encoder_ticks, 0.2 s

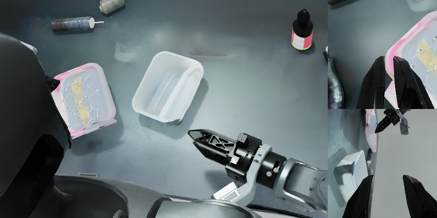R joints -2 -64 31 -11 -64 -35 -39, 161 -78 116, 35 94 -5, 10 2 99, 33. L joints -7 62 10 -27 -63 63 3, 269 219 72, 60 -21 -77, -35 -94 -1, 10. Camera -17 -195 715, 34 27 -90, 14 -96 -23
2024,1320,2396,1925,1315,1655,1605,33,1963,2748,2158,1746,1328,2767,2077,10

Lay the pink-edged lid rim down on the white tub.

2015,1334,2400,1919,1319,1659,1623,32,1859,2782,2060,1736,1329,2791,2001,0
